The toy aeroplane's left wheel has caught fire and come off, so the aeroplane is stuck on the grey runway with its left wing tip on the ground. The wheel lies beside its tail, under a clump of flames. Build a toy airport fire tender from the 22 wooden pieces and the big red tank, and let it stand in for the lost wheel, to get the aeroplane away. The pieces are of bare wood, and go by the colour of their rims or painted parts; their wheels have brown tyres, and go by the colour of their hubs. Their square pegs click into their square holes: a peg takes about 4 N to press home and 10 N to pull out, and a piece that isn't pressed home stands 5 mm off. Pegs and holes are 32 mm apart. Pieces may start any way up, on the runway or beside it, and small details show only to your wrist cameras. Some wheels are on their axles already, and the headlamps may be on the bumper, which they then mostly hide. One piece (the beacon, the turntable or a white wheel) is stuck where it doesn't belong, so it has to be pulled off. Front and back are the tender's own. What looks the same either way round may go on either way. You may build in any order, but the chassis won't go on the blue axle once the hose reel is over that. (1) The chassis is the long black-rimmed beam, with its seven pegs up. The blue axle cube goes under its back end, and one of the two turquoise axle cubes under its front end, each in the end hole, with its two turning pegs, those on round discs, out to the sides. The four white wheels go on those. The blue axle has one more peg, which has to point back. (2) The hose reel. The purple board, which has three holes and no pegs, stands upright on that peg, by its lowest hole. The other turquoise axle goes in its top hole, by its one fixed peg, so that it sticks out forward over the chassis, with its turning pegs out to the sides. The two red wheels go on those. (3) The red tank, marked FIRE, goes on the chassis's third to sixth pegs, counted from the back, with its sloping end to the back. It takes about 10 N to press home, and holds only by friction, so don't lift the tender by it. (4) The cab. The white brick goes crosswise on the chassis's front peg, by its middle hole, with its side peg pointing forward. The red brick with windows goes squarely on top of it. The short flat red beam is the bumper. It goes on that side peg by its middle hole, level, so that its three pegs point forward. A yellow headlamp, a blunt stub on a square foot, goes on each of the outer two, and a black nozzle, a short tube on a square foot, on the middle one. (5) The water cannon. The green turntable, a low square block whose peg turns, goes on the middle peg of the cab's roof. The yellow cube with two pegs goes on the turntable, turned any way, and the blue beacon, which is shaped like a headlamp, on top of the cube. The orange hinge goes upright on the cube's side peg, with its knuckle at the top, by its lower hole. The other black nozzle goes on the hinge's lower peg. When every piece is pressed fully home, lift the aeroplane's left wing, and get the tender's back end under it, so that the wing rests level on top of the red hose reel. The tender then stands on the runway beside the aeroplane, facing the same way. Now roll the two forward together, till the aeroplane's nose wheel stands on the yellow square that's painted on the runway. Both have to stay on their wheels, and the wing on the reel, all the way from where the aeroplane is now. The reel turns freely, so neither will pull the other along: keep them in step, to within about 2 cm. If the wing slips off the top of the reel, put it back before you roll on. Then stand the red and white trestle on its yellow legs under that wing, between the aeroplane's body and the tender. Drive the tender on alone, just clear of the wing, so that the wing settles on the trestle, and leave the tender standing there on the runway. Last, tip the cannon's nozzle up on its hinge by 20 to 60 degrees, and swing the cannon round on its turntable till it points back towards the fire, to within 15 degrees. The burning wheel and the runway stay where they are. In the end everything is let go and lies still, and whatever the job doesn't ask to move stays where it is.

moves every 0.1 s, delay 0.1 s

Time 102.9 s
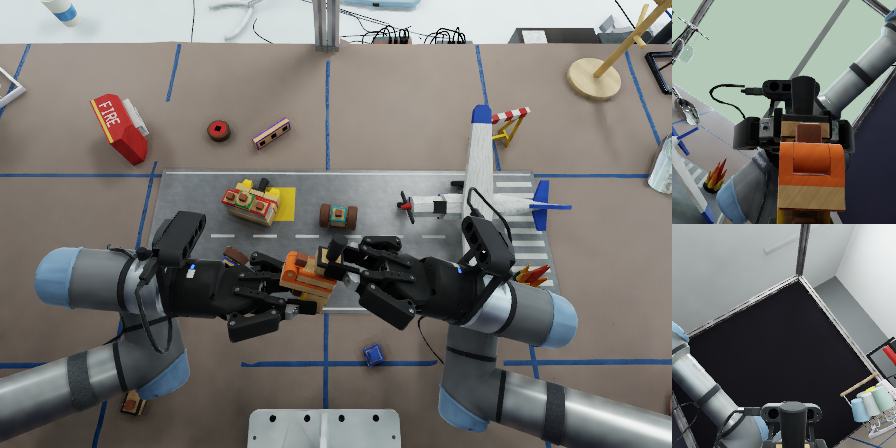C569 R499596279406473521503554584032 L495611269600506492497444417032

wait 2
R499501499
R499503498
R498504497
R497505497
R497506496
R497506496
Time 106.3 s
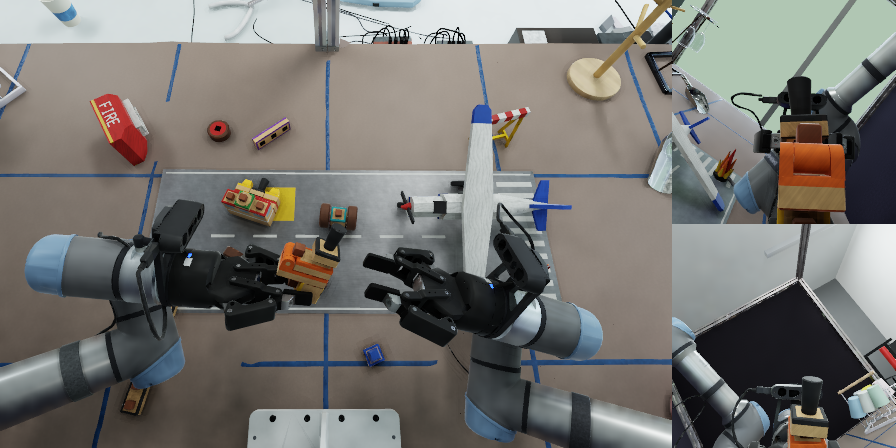C569 R512601275406473521503554584049 L492614275598518492505438421032

R505501499 L445526570473491551490
R503500500 L444525569474488552490
L445524566475486551490
L447524562478484549490
L449524559481483546490
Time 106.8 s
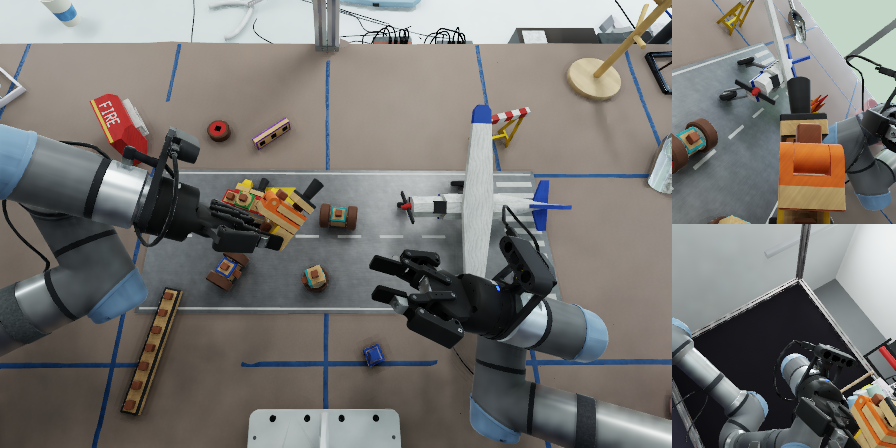C569 R513601274406473521503554584049 L477622295577563491547434441032

L451526558484482545490
L451529558486481545490
L452534556488481542490
L453538554491481539490
L461535544493485531490
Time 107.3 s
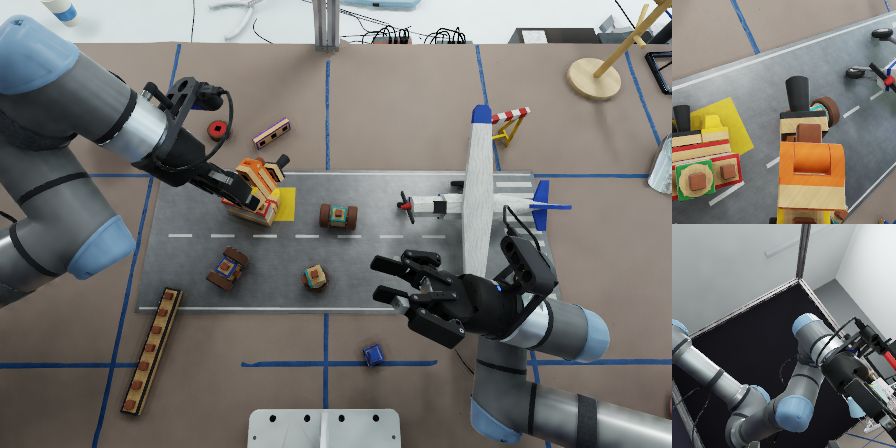C569 R513601274406473521503554584049 L463631313542590491582457462032

L468532536496488523490
L478523523497493515490
L486515514499496509490
L492508508499498505490
L495504504
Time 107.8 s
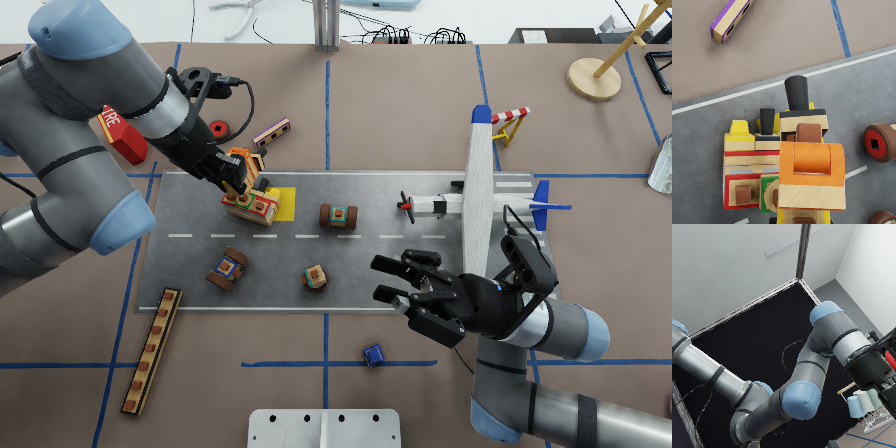C569 R513601275406473521503554584049 L456639322525596491592473472032

L497502503
L498501502
L499501501
hold
hold
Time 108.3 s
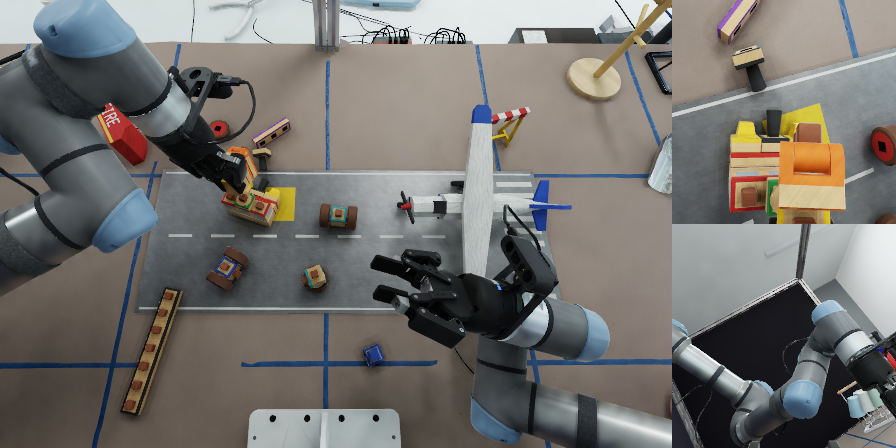C569 R513601275406473521503554584049 L455639322524597490592474472032

hold
hold
hold
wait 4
R492508511507504494500 L484497501
R485515523514508487500 L469493501
